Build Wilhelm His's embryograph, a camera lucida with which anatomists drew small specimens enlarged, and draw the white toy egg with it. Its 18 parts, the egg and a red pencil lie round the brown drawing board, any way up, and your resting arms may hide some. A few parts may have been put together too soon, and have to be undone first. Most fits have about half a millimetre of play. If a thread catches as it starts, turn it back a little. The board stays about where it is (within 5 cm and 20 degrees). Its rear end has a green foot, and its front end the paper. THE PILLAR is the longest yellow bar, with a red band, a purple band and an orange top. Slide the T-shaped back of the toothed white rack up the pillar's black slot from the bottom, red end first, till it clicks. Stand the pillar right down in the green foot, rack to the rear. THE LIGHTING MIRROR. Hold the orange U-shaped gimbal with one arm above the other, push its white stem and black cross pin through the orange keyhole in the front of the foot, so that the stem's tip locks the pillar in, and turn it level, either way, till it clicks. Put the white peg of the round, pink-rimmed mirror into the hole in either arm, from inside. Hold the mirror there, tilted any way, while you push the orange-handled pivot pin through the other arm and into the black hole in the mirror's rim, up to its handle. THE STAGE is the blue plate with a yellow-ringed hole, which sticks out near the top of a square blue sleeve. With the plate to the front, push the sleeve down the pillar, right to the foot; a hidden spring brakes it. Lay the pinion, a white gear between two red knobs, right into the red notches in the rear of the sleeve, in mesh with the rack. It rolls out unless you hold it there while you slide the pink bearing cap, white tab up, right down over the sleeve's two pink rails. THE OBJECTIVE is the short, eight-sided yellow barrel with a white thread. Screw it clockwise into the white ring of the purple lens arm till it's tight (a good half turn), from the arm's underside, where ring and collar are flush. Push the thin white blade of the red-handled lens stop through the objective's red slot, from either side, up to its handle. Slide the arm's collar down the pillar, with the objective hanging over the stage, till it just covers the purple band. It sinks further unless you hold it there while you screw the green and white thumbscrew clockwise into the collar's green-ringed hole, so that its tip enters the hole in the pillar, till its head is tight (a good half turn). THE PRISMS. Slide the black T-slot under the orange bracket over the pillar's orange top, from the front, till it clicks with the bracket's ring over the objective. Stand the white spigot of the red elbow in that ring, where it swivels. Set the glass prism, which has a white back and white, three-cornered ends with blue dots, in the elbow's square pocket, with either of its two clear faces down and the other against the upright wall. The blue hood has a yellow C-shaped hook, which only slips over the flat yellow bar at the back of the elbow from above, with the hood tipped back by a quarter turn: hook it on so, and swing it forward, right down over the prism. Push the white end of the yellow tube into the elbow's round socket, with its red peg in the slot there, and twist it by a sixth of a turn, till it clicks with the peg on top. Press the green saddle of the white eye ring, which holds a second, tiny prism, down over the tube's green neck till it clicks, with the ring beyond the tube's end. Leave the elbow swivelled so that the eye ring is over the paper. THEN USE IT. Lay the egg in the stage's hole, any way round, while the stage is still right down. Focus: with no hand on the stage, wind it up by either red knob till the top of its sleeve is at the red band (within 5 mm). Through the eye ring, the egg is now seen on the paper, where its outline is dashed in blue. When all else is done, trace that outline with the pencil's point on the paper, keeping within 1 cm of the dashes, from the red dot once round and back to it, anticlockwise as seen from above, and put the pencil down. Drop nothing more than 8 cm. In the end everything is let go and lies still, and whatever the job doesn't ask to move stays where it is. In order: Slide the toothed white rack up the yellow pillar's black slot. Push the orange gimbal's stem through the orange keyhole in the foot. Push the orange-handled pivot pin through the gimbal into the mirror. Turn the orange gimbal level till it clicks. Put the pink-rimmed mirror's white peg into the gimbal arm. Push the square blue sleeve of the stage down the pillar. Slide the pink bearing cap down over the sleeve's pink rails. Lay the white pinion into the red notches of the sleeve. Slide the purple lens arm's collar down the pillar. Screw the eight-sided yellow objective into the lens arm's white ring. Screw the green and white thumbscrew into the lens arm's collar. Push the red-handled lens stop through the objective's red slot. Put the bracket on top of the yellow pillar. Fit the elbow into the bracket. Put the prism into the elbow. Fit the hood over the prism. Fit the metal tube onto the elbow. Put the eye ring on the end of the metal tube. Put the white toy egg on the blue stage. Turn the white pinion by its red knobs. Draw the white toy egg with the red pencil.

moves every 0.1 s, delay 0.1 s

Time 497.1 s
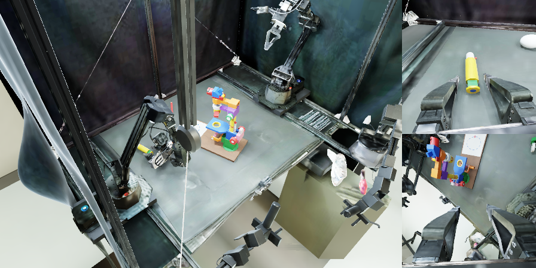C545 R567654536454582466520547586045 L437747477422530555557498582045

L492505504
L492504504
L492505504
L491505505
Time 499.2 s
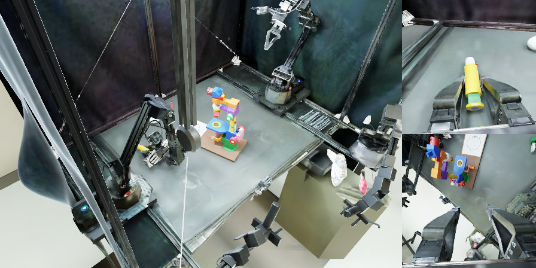C545 R567654536454582466520547586045 L431750481422530555558499582023

L500500500500500501477
L500500500500500500477
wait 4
R489501490505498503500 L500489500
R477501481509495505500 L499478500
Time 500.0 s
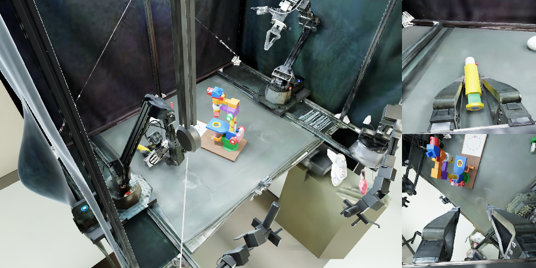C545 R567654536453582467520546586045 L431749481422529556558499582023

R474501476510493506500 L499473500501499500490
R471501476511494507500 L505470504496497497490
R471502474512493507500 L511466509492495493490
R476502478510494506500 L512471512493494491490
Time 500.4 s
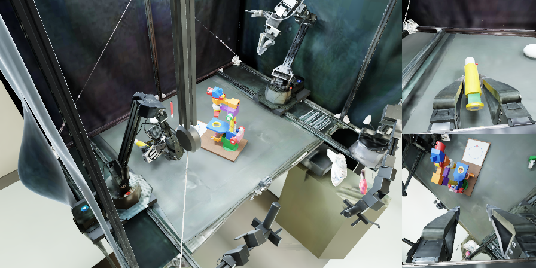C545 R558656528450583474511535593045 L431741481422532553557503582023

R476503477510494506500 L518473516493495488490
R475503475511493507500 L524473520491497486490
R479502478509494506500 L522478519493499487490
R481503479509494506500 L521475519495501486490
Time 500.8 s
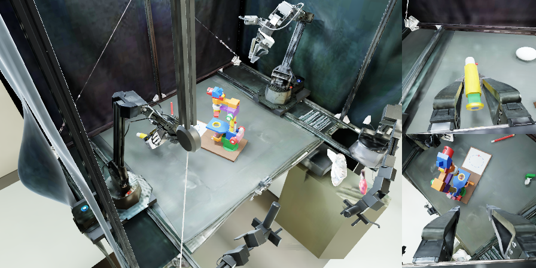C545 R549659520447583482501522598045 L436733485424547544553508584023

R481502477509493507500 L523470521495503485490
R482503478509493507500 L523468522496503485490
R483503478508493507500 L521464522497504485490
R484503478509493506500 L520461521498506485490
